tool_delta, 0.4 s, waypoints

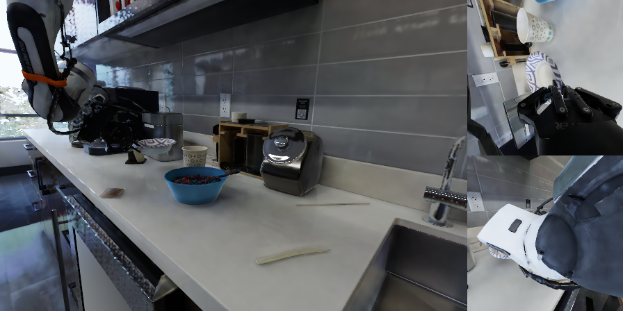R -332 161 802, 61 62 49, -50 78 -36, 13. Camera 262, 1 21 98, 100 -3 0

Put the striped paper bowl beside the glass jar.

R534455437506503498501
